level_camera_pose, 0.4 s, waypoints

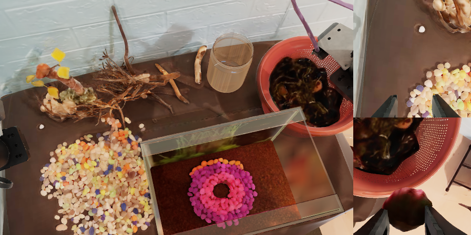R 326 510 281, 28 92 27, 73 -39 56, 27. L -330 615 194, -11 89 44, 94 -5 34, 26. Camera 754, 0 92 38, 100 0 0
R581627320528592527573461556027 L418654298489589544594495534026

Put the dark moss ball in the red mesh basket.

R589655334525597503585476546025 L415675316485589544593498537026
